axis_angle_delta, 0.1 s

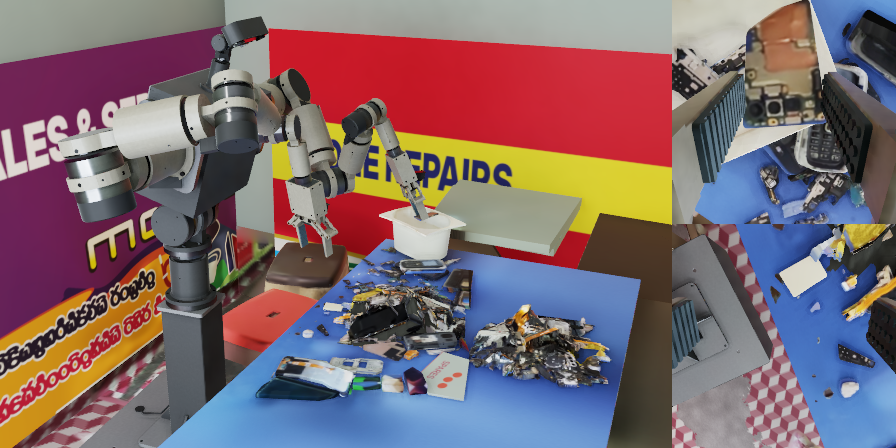R 309 -51 155, 9 19 -98, 90 -43 0, 75. L 466 321 145, 38 14 -91, 54 -84 10, 38. Camera 932 -1612 833, -32 88 -34, 94 35 0

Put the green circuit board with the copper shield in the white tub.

right position: 0.0 0.0 0.0; gripper: 7.6
left position: 1.0 2.7 0.9; rotation: -0.66 -0.53 0.54 3.8; gripper: 2.5
